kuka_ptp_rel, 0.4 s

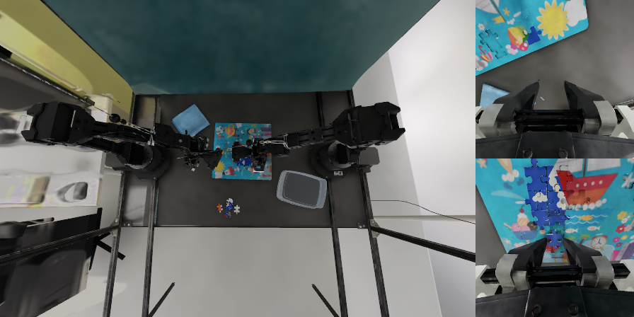R joints 1 17 24 0 50 2, -1 -91 27, -1 -1 -100, 100 -2 -1, 25. L joints 0 -6 39 1 58 24, 2 183 82, 0 1 -100, -92 40 1, 44. Camera -156 -10 807, 20 2 -98, 0 -100 -2

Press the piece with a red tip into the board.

R: PTP_REL {A1 -0.96, A2 2.53, A3 -2.16, A4 0.03, A5 -0.28, A6 -0.25}
R: GRIP(18.2)
L: GRIP(44.4)
